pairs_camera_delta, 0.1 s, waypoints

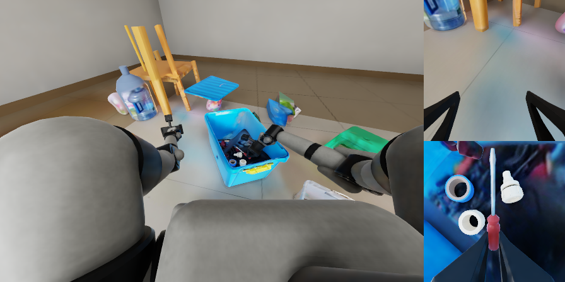R 230 91 744, -35 63 70, 57 -45 69, 13. L -279 -86 851, -23 -28 93, 96 -20 18, 89. Base. Camera 751, -1 -70 -71

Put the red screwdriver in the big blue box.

R: position x=+0 y=+2 z=+4 rotation rx=-0.2 ry=+0.4 rz=+0.2 grip=-13 | L: position x=+0 y=+0 z=+0 rotation rx=+0.0 ry=+0.1 rz=+0.1 | base forward=+0 left=+0 turn_left=+0.0
